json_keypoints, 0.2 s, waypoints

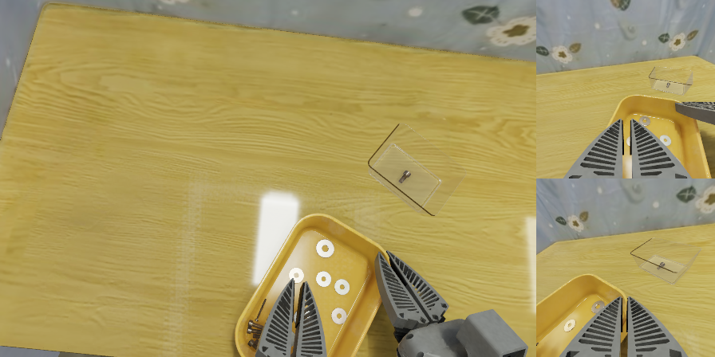R 376 -127 59, 81 22 -54, 12 -97 -23, 7. L 340 15 100, 83 -21 -52, -28 -96 -8, 11. Camera 341 87 655, 28 -7 -96, -5 -100 6
{"right": {"points": [279.3, -153.9, 124.4, 374.7, -114.0, 62.1, 377.8, -140.0, 56.0]}, "left": {"points": [240.5, 40.0, 162.6, 335.7, 0.5, 99.2, 344.5, 30.1, 101.5]}}

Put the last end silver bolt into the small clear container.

{"right": {"points": [279.3, -154.0, 124.4, 375.0, -116.4, 61.6, 377.5, -137.7, 56.6]}, "left": {"points": [228.4, 50.0, 152.0, 323.7, 20.6, 83.7, 330.1, 49.8, 86.6]}}
